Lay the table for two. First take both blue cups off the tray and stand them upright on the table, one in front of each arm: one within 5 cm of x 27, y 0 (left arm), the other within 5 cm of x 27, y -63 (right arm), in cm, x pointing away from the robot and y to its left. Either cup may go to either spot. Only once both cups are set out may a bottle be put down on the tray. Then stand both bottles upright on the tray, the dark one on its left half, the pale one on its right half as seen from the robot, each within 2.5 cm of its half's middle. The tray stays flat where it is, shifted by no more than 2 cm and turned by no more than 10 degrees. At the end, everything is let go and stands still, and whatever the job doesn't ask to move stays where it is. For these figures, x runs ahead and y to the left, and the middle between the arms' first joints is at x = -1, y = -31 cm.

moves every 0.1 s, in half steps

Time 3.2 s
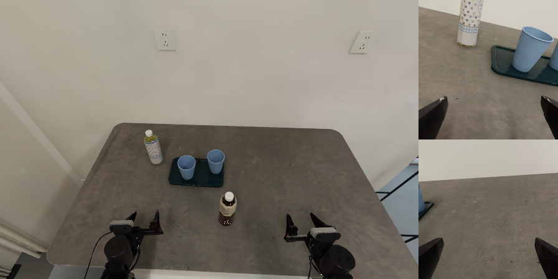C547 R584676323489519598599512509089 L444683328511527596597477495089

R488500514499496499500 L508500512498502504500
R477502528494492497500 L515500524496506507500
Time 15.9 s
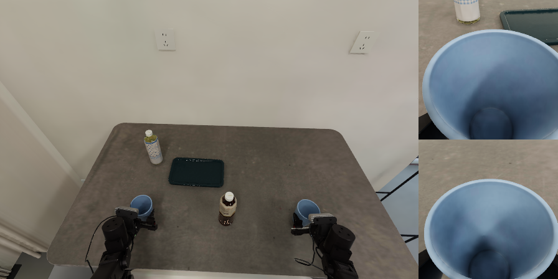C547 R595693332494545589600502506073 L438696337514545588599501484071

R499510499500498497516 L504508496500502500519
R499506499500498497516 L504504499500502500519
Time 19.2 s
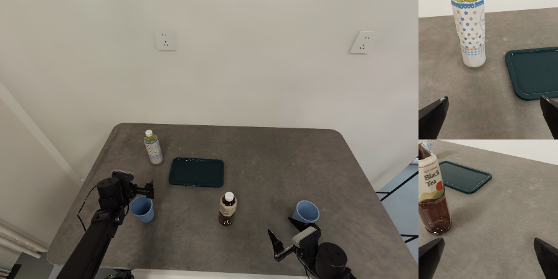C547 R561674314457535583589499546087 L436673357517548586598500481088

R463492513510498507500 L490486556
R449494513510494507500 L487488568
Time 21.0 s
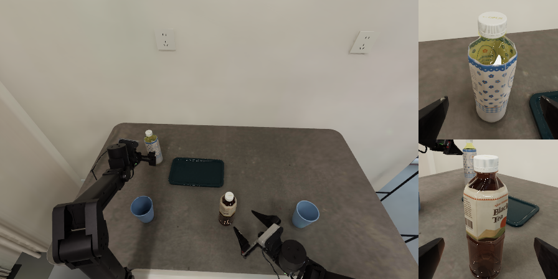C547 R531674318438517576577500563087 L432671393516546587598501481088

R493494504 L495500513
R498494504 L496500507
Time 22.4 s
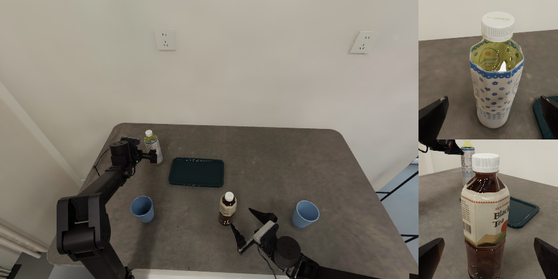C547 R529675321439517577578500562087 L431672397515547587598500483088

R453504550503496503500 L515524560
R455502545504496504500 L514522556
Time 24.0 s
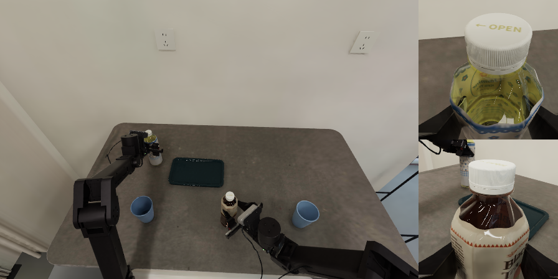C547 R519676333438521576577499563052 L434679410515550585599499483053

R493428504508500509490 L501426507508500500490
R493434507510500513490 L503432511513500502490
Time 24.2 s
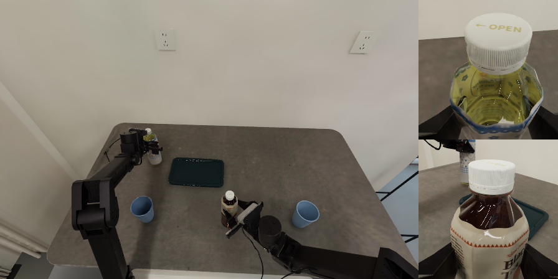C547 R519673332438523575577499564051 L434675410514552584599499484053

R493446507512500513490 L503448511514502500490
R493458507511500512490 L504464507511502500490
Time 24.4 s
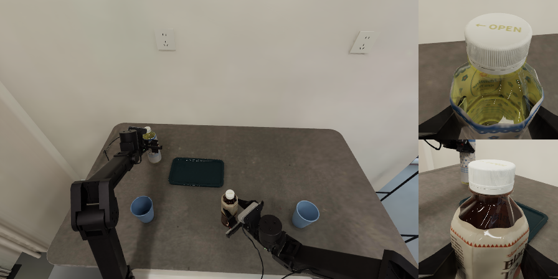C547 R519672332438523575577499564051 L434674410514551585599500484053

R493458507511500512490 L504466507511502500490
R493458507511500512490 L503464509511502500490
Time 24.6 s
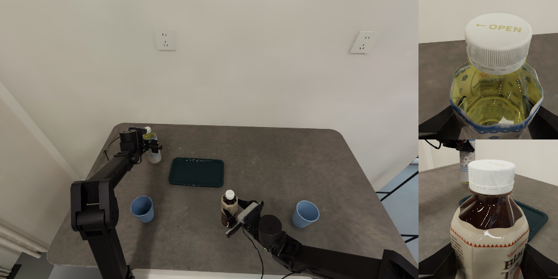C547 R519672332438523575577499564051 L434674410514551585599499484053

R493456507512500513490 L504464510511502500490
R493458507511500512490 L504468510511502500490
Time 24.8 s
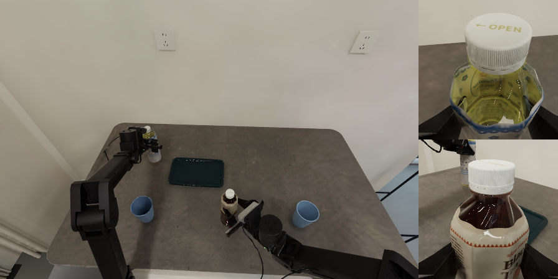C547 R519670333438520576577499564051 L434672410514550586599500484053

R494468505507500510490 L504474507508502500490
R497484503 L503484503
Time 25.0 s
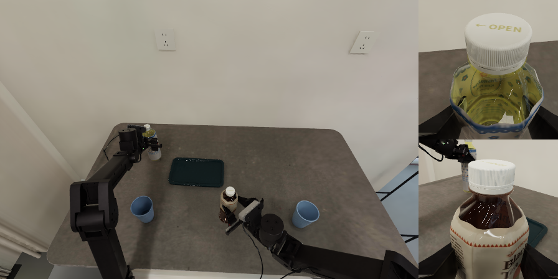C547 R518667333437516576577500563051 L434670411514548587599500483053

L501494501
hold
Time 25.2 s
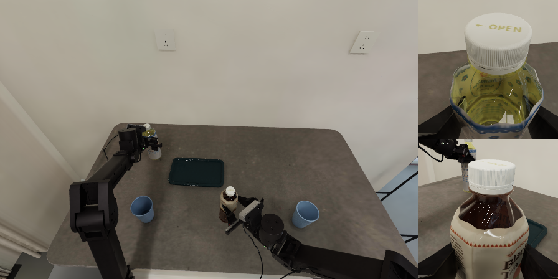C547 R518667333437516576577500563051 L435669411515547587599500483053

hold
hold
L517502495
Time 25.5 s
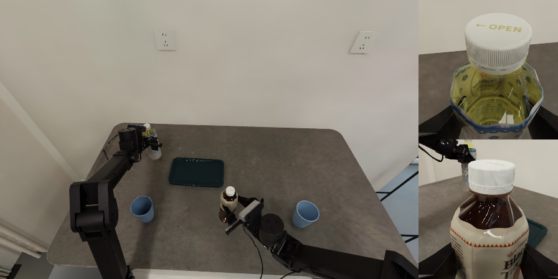C547 R518667333437516576577500563051 L435669411515547587599500483053

L534502490
L558502483500502500490
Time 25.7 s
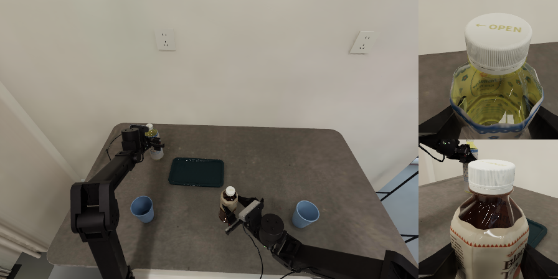C547 R518667333437516576577500563051 L439669410515547587598501482053

L568502479
L563502479
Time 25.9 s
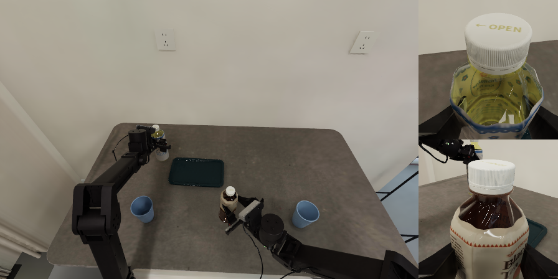C547 R518667333437516576577500563051 L447669408517547587598501480053

L560502479
L560502479
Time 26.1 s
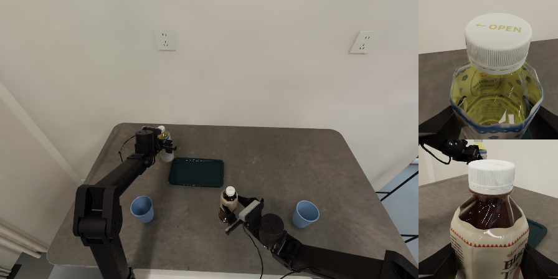C547 R518667333437516576577500563051 L453668406517547587598501480053

L566502479500498500490
L546502484
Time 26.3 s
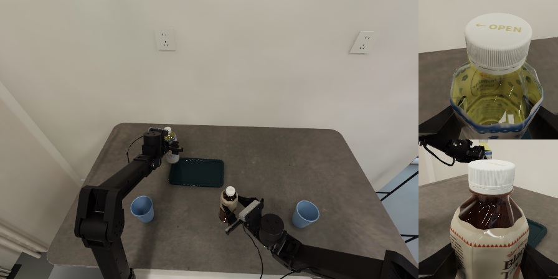C547 R518667334437516576577500563051 L459668405518547586598501480053

L544502483
L551504482
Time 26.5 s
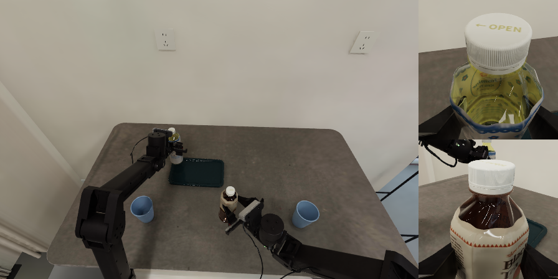C547 R518667334437516576577500563051 L464668403518547586598501479053

L566504479
L550504483
